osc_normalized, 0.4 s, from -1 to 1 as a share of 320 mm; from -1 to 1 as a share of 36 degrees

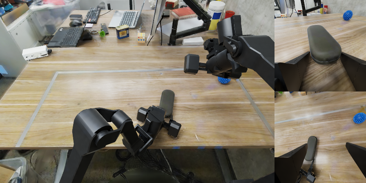R 401 -220 226, 61 8 -79, -5 -99 -14, 86. L 365 -91 12, 81 -47 -34, -50 -86 0, 62. Camera -75 25 632, 69 0 -73, -1 -100 -2

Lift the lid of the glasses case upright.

[0.112, 0.181, -0.267, 0.173, 0.468, -0.065, -1.00, 0.000, 0.000, 0.000, 0.000, 0.000, 0.000, 0.51]
